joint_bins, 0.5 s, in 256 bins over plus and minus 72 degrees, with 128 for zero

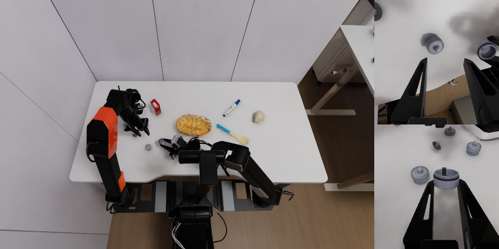R joints 63 132 -43 -80 1 2, 232 146 52, 43 89 -16, 90 -43 0, 25. L joints -9 111 -89 73 -18 -7, 258 233 91, -13 -29 -95, -1 -96 30, 41. Camera -167 38 937, 49 -1 -87, 0 -100 1

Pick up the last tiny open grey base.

128 128 128 128 128 128 0 113 130 128 124 120 147 112
